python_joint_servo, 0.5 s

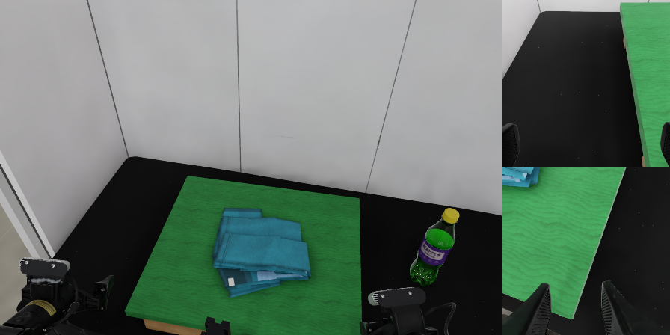R joints 9 22 -33 11 64 -11, 125 -245 188, 62 29 -73, 35 -93 -7, 37. L joints 1 -1 -29 2 62 -1, 107 316 204, 86 6 -51, 6 -100 -2, 101. Camera -265 -93 877, 74 15 -66, 19 -98 0
right.servo_j([0.154, 0.380, -0.580, 0.196, 1.113, -0.194])
right.gripper.move(0.037)
left.servo_j([0.024, -0.010, -0.508, 0.039, 1.089, -0.013])
left.gripper.move(0.101)

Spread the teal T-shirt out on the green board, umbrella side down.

right.servo_j([0.363, 0.934, -0.769, 0.528, 1.002, -0.715])
right.gripper.move(0.036)
